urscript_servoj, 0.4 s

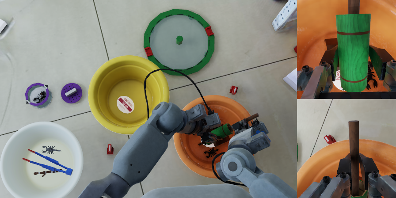R joints -82 50 -4 113 79 26 64, 319 -302 147, 53 -33 -78, -79 -54 -31, 13. L joints 53 -91 11 -68 21 30 53, 292 -220 79, -10 -68 -73, -95 -15 27, 42. Camera 112 53 1433, 23 -1 -97, -6 -100 0
servoj([-1.4312, 0.8806, -0.0632, 1.9765, 1.3857, 0.4519, 1.1137]) # right
rq_move(222) # right
servoj([0.9219, -1.5871, 0.1886, -1.1848, 0.3618, 0.5294, 0.9280]) # left
rq_move(149) # left

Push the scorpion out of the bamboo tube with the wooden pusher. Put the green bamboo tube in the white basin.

servoj([-1.4401, 0.9250, -0.0676, 1.9563, 1.3485, 0.4440, 1.1099]) # right
rq_move(255) # right
rq_move(193) # left
